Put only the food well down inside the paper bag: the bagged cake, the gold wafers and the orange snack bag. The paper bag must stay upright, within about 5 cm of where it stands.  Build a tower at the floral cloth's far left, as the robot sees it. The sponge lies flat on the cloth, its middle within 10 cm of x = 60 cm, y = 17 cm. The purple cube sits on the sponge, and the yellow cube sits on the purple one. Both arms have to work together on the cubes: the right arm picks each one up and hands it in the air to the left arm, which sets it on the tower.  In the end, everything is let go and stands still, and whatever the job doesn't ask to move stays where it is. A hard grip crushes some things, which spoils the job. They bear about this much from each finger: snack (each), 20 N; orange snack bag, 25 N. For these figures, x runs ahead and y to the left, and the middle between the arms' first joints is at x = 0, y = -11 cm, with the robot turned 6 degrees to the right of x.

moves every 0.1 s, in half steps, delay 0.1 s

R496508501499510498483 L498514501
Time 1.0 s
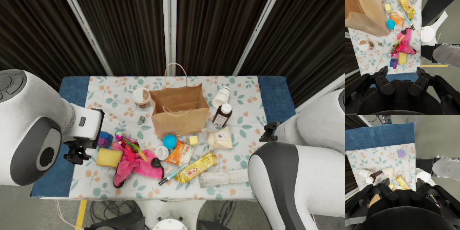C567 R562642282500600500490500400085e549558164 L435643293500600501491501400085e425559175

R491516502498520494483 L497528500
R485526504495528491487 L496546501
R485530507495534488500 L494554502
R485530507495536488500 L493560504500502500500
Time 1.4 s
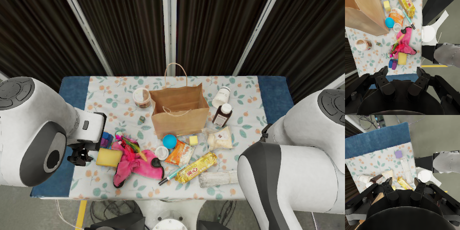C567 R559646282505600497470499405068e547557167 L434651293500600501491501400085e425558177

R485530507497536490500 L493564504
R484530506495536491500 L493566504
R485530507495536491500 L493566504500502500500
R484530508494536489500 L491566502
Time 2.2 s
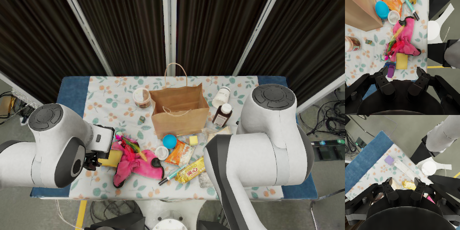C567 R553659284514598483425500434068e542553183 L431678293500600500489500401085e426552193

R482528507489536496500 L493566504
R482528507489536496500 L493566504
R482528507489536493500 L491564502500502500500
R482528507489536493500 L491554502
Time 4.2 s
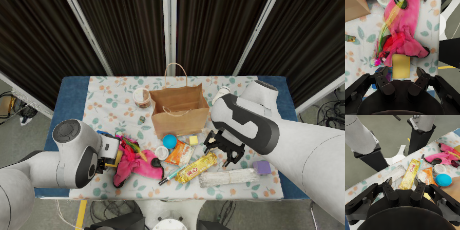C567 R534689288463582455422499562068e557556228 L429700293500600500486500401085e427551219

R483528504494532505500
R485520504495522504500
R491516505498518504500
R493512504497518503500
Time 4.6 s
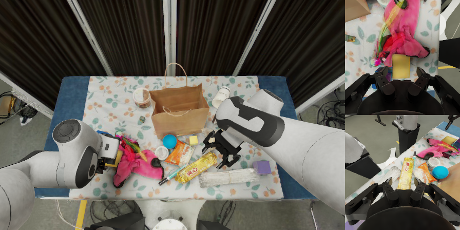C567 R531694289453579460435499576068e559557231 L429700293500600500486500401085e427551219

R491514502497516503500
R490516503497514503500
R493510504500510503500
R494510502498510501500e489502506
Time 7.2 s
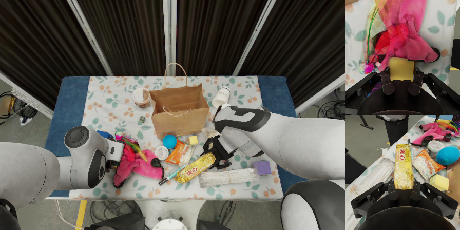C567 R530713290445577466448500585040e560566246 L429713294500600500487500401054e430555238

hold
hold
hold
hold
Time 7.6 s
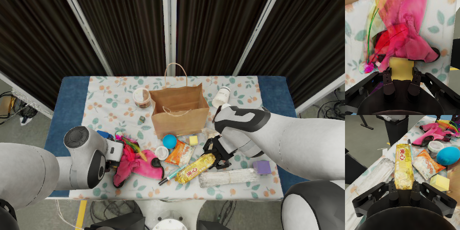C567 R530713290445577466448500585040e560565245 L429713294500600500487500401054e429554236

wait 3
R504474502 L499484496
R509448505 L498468491
R518424509498500501500 L497452490
R520426509498500504500 L497450490
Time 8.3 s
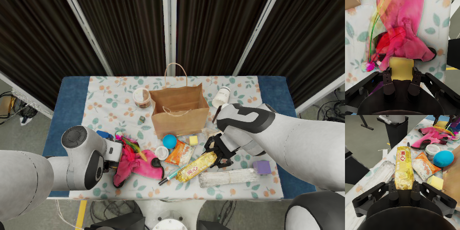C567 R531704291445577467448500585040e560562241 L429707292500600500487500401054e428552229

R538450518 L498448494
R553468529497500503500 L500446497
R553480529 L500452500
R551488531497498503500e508514525 L500456500
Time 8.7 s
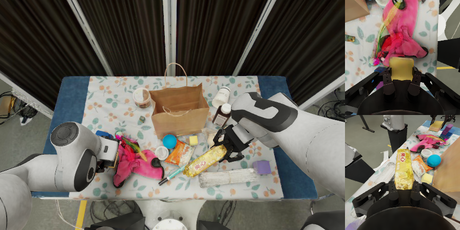C567 R541695296443575466448500586040e561561237 L429696292500600500487500401054e427550213

R555496532498498504500e504518530 L500456500
R562498537 L501448502
R544500526 L501464502
R544502518497494503500 L500470513
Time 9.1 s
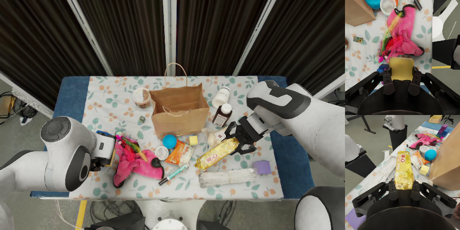C567 R552695302442574465448500586040e563564242 L429687292500600500487500401054e426551202

R549504522497490503500 L499472524
R569508534497490503500 L498458533498498501490
R549506522498494504500 L501472520
R541508515497490503500e502528534 L502492527
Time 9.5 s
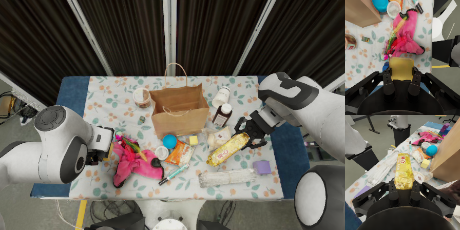C567 R563696306443572461443500582040e567569249 L428681297500600500488500401054e426551202

R548512517497484503500e500536541 L500504541502496499490
R570518528497482503500 L499504558
R549514519498490504500 L499502540
R544516513498488504500 L500508544500498500490
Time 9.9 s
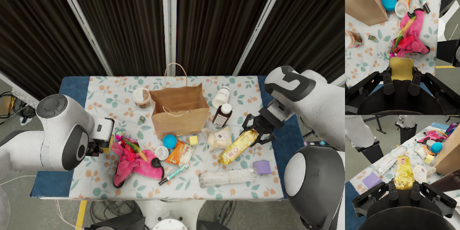C567 R574699310446571454436500577040e569576256 L428681305500600500489500401054e427550210

R544518516497482503500 L501512558500496500490
R542522520497486503500 L500512557
R529528513497492505500 L500512557499496498490
R517528504497492505500 L501510558
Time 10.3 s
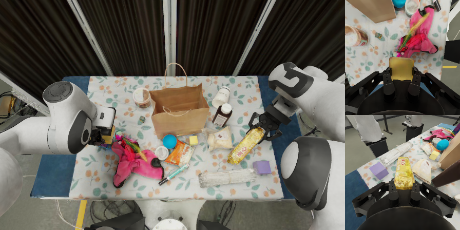C567 R581702312449569449429500570040e572584262 L428684314499600500492500400054e428551221

R511526507497492503500e499534524 L500510554
R508532506495494504500e499538527 L500516557500496500490
R507534502495494504500 L501512561
R505530503497494503500 L500508554
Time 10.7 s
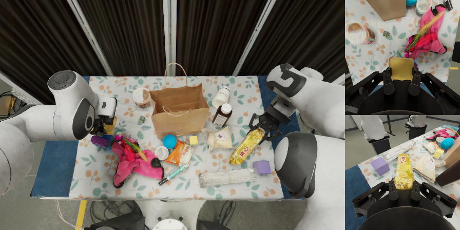C567 R582708313450566444426500567040e573590266 L427685326500600501494501400054e428553231

R504524502494496505500 L500514554499496498490
R501514502492498509500 L501512558
R503512503494500508500 L500508554
R503510503489500512500 L500512554498498501490
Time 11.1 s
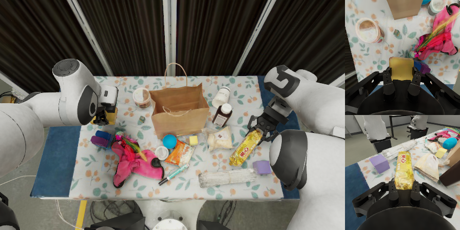C567 R583712313448561440424500565040e575597269 L427688337500600500496500400054e429556241

R500502500486500514500 L501512551500496500490
R501502504486500514500 L500510554
R502506506486502511500 L500512544499496498490
R500500503485500513500 L500508534
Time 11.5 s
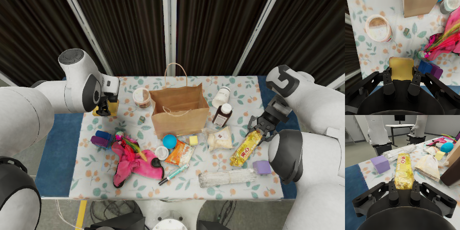C567 R583712312444550435424500566040e578607272 L427690346500600500498500400054e429560249

R498500504487500513500 L499504530
R501502504490502510500 L500506526
R501500504492502506500 L502506519
R500500503495500504500 L502504512
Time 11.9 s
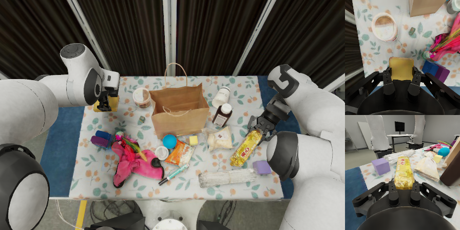C567 R583712313440541431425501566040e581615273 L426691351500600500499500400054e429562253

R498502501497500505500 L502502512
R500500500495500507500 L501504514500498500490
R501502502494500508500 L502506519
R501504504492502506500 L502506519
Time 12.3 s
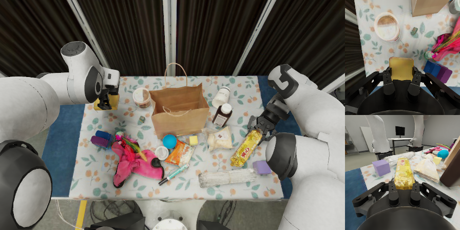C567 R582712312439536429424500565040e582619273 L426691353500600500500500400054e429563255

R500500503495502504500 L502502512
L502502506
hold
hold
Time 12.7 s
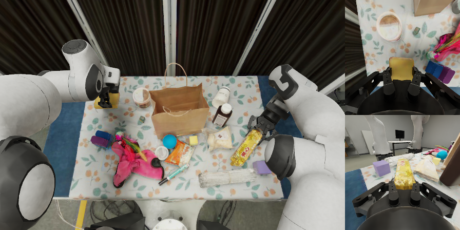C567 R582712313439534429424501566040e583623274 L426691355500600500500500400054e430564256

hold
hold
hold
hold
hold
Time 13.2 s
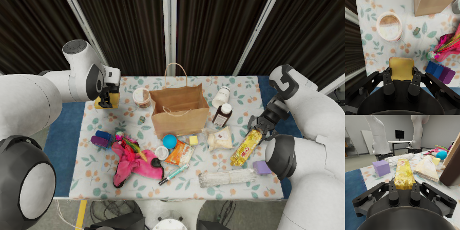C567 R582712313438534429425500566040e583621273 L426692355500600500500500400054e430564256

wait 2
R500472500
R500442500
R499402498507494496500
R497388497515488493500
R494392492524480488500
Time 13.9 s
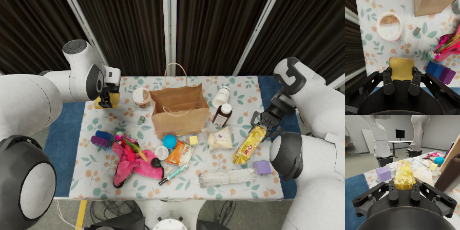C567 R583695313442539429422498563040e580608271 L426692355500600500500500400054e430564256

R494404492527478486500
R495410491527478486500
R495408491528480487500
R498408491528480487500
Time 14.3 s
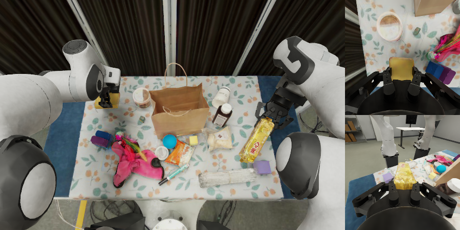C567 R581675314458559431413495549040e571584261 L426692355500600500500500400054e430564256

R498406491528480487500
R496406493528478487500
R498408494530478486500
R494408492528478487500
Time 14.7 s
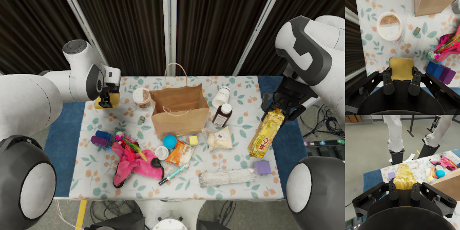C567 R581655313475576441406494533040e564567246 L426692355500600500500500400054e430564256

R495408494528480487500
R488412502531482490500
R481416508532482492500
R466426518533484496500
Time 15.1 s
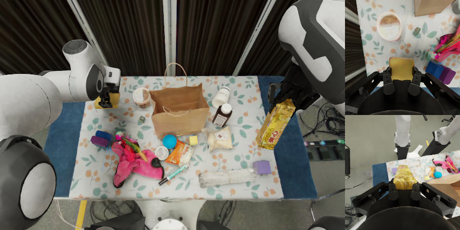C567 R578635314488590457402495518040e559557229 L426692355500600500500500400054e430564256

R456434526534484500500
R445446534535486508500
R441452538533488512500
R442462540531492513500
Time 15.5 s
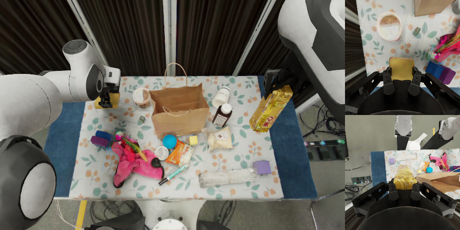C567 R567623322488597480401489505040e556553217 L426692355500600500500500400054e430564256

R445468537527492511500
R458476527522494511500
R456474528520494509500
R453470534525494511500
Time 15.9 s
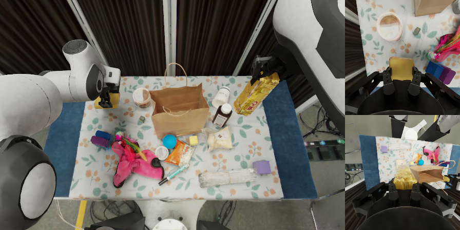C567 R557617329481598497402481498040e555551212 L426692355500600500500500400054e430564256

R452470529523494509500
R448478522519494510500
R442486521516496510500
R434484526516496510500
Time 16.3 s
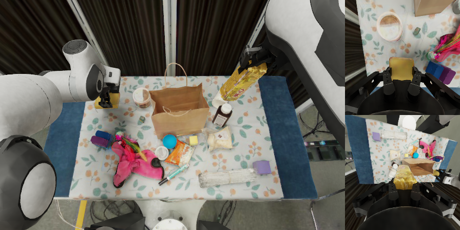C567 R546611335474596510404475490040e554551209 L426692355500600500500500400054e430564256

R457488514511498507500
R457496507507500505500
R448502506505500506500
R422504509504498507500
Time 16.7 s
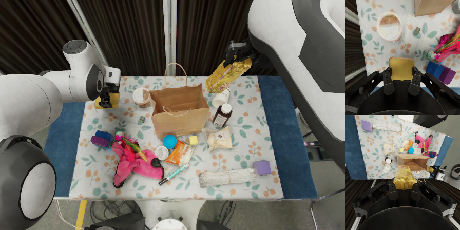C567 R535610338470594516405472487040e553551208 L426692355500600500500500400054e430564256

R450500505
R463502505501500504500
R461504506
R449506503501500504500
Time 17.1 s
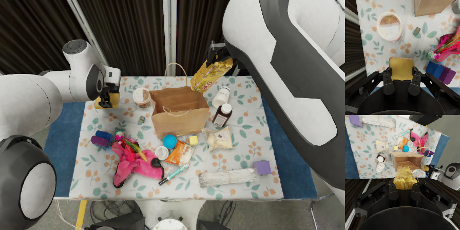C567 R525611339467593516406469486040e552551209 L426692355500600500500500400054e430564256

R458506503
R474502503498502504500
R486500501
R484500503
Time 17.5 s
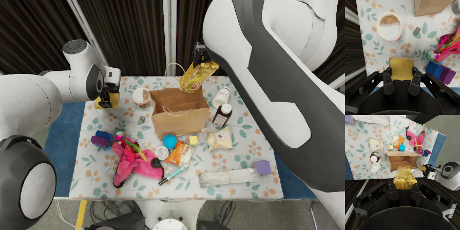C567 R518612339466593515406467487040e551551210 L426692355500600500500500400054e430564256

R486498501
R483498501501500502500
R484500503
R487502503
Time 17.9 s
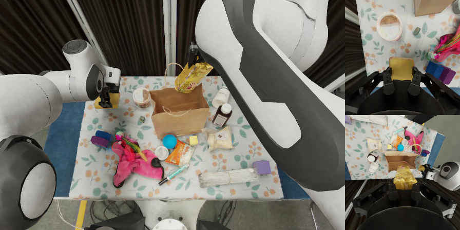C567 R515613339465592516407467487040e551551210 L426692355500600500500500400054e430564256

R486502501500500503500
R486500501
R494498502
hold
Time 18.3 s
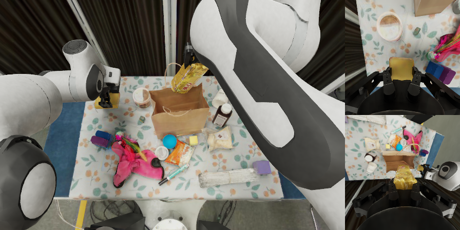C567 R513613340464592515407466486040e550551211 L426692355500600500500500400054e430564257

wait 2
R496512501492498499500 L499510506
R493524501483494498500 L499520511
R486548501477490498500 L500532518
R484560503479490497500 L501536520
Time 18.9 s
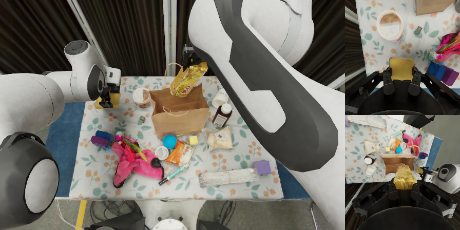C567 R511618340464593505407465487040e550552216 L426695357500600500500500400054e430566259

R487546497487494497500 L501524514
R485544497 L501516507
R484548493 L499514506
R477570491 L501520507
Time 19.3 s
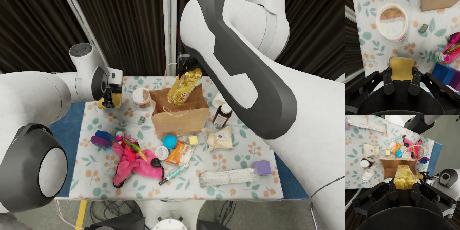C567 R508629339466594498407466486040e549554223 L426700359500600500500500400054e430569263

R485546497 L499518506
R486540499 L501514504
R483546496 L501514502
R476572493 L501522502
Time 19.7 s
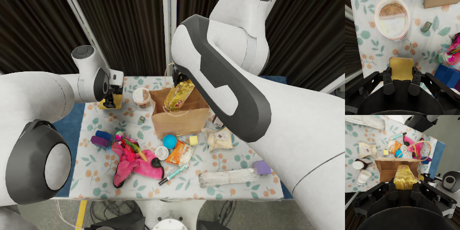C567 R504640338466594498407466486040e548554224 L426703360500600500500500400054e430571265

R485548497 L501518502
R487538497 L500512503
R485544494 L500512500
R476572493 L500520500
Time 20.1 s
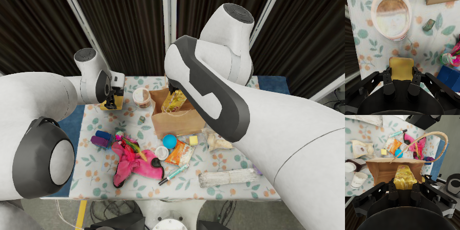C567 R501651337466594498407466486040e547556227 L426707360500600500500500400054e430573267

R483550498 L500516500
R492538499 L501508502
R493544495 L501504502
R488574495 L502508499
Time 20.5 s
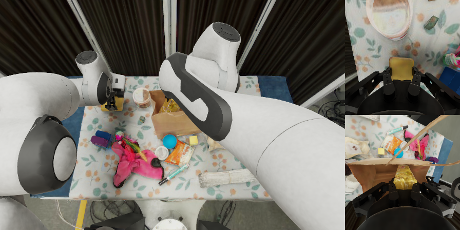C567 R498661337466594498407466486040e546557231 L426709360500600500500500400054e430574268

R489552499 L500508500
R494538502 L500506500
R497532500 L501506502
R497550497 L503508500
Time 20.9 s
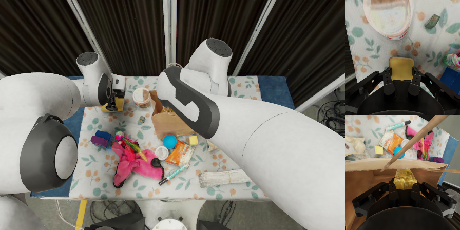C567 R496672336466594499407466486040e544559235 L426711360500600500500500400054e430575269

R497538500 L501506502
R497520500500500500500 L500504500
R497514500 L500504500
R496522498 L502506499
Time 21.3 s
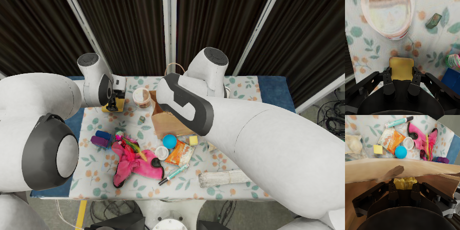C567 R496679336466594498407466486040e544561238 L426712360500600500500500400054e430575270

R497518500 L500506500
R497512500
R499510498
R499514498
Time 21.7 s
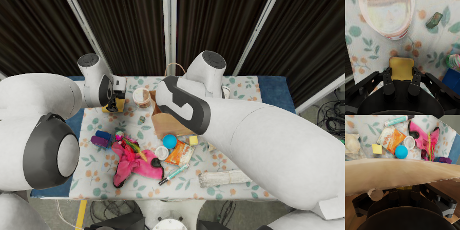C567 R496682336466594498407466486040e543562240 L426713360500600500500500400054e430575270

R499516498
R500512500
R500506500500498500530 L501500502500500500526
R500502500500498500530 L501500502500500500526
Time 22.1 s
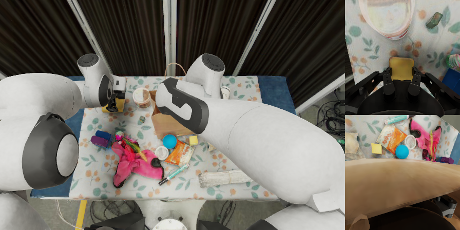C567 R496685336466594498407466486043e543563241 L426713360500600500500500400055e430576270

R499500498500500500527 L500500500500500500525
R499500498498500501518 L500500500500500500516
R499500498498500501509 L500498500500500500507
hold
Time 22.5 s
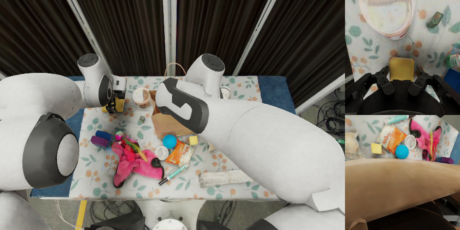C567 R495684336466594498407466486070e543563241 L426713360500600500500500400080e430576270

hold
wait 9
R511498501504500489500 L502488499
R521494503505500478500 L502476499
R531490506508502465500 L500460500
